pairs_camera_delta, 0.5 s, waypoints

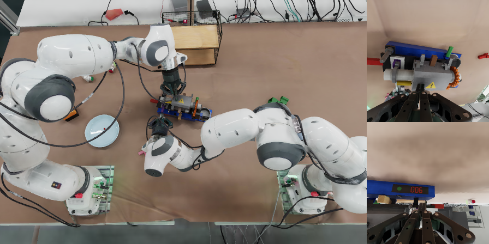R -114 -31 1055, -1 -66 75, -100 3 2, 0. L -36 -118 995, 14 73 67, 99 -6 -14, 0. Camera 1055, -2 -33 -94

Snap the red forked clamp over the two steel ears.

R: position x=+2 y=-11 z=+3 rotation rx=-0.1 ry=-0.2 rz=-0.3 grip=-1 | L: position x=+2 y=+0 z=+5 rotation rx=+0.9 ry=+0.6 rz=-0.2
